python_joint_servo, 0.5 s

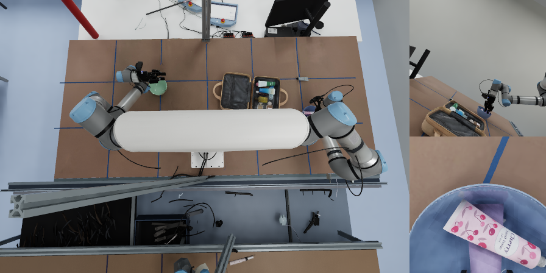R joints 73 -119 97 -66 134 -10, 233 -842 64, -18 -6 -98, 40 -91 -2, 46. L joints -56 -121 -52 -249 -125 -77, 499 298 296, -1 -100 0, -87 1 50, 57. Camera -175 29 1620, 18 0 -98, -3 -100 0
right.servo_j([1.278, -2.079, 1.691, -1.145, 2.334, -0.173])
right.gripper.move(0.046)
left.servo_j([-0.976, -2.119, -0.914, -4.353, -2.189, -1.336])
left.gripper.move(0.057)

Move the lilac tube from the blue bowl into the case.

right.servo_j([1.246, -2.078, 1.659, -1.084, 2.331, -0.130])
